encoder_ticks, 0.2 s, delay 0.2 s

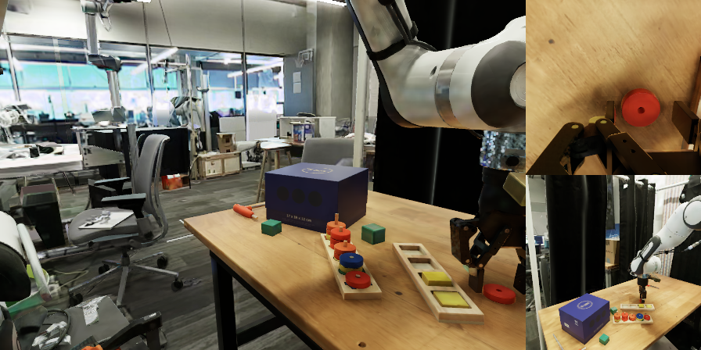R joints -19 30 -2 -111 3 140 -69, 577 -217 18, -2 1 -100, -71 70 2, 54. Camera 73 -311 269, 63 75 -20, 76 -65 -3
1837,2392,2021,786,2086,3639,1265,54

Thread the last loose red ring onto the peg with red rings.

1839,2393,2020,778,2086,3662,1272,14
